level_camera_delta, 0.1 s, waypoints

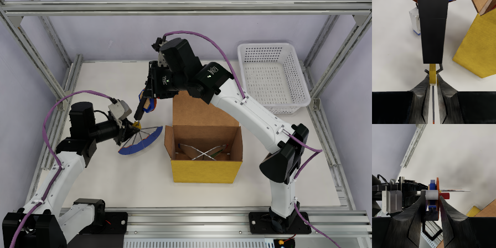R -115 622 482, -70 56 45, 71 50 49, 24. L -173 765 444, 77 36 53, 57 -1 -82, 8. Camera 954, -1 86 51, 100 1 0

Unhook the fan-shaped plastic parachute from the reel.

R500507506493500495476 L500500500499501501492
